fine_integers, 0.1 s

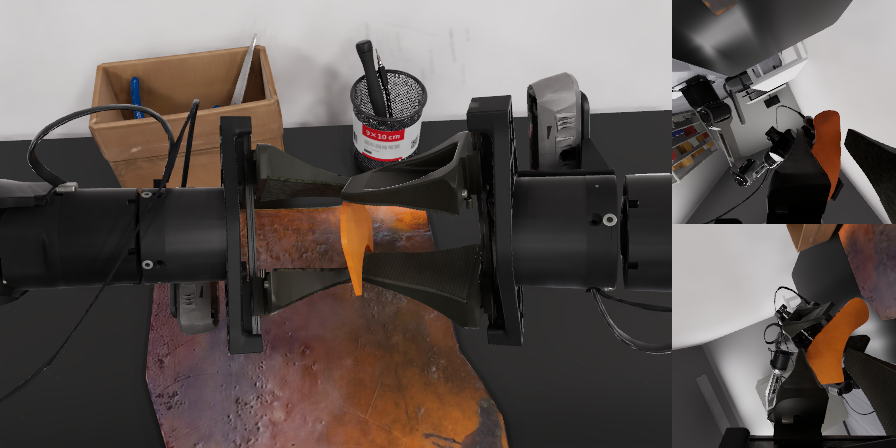R 254 6 291, 26 93 -27, -37 -16 -91, 47. L 279 17 260, 12 -98 -17, 90 3 44, 49. Camera 40 30 575, 61 -1 -79, -4 -100 -2
25447,560,29105,-17659,5326,331,4657,27891,1735,25958,14692,10385,-7118,4899

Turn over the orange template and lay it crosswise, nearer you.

25453,562,29116,-17635,5323,320,4174,28244,1744,25738,14658,10517,-6942,4958
